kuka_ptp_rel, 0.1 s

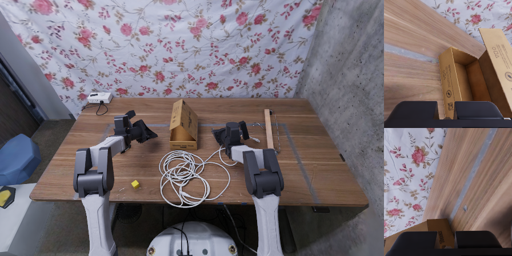R joints 8 135 90 24 -4 73, 625 -102 70, 91 21 -37, -29 -34 -90, 0. L joints 6 130 93 4 38 -27, 576 189 84, 73 -54 -42, -15 -72 68, 0. Camera -100 -29 837, 70 3 -71, 3 -100 -2

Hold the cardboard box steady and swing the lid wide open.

R: PTP_REL {A1 0.02, A2 0.37, A3 0.58, A4 0.11, A5 -1.68, A6 -1.08}
R: GRIP(1.4)
L: PTP_REL {A1 0.01, A2 -0.02, A3 -0.05, A4 0.03, A5 -0.01, A6 -0.01}
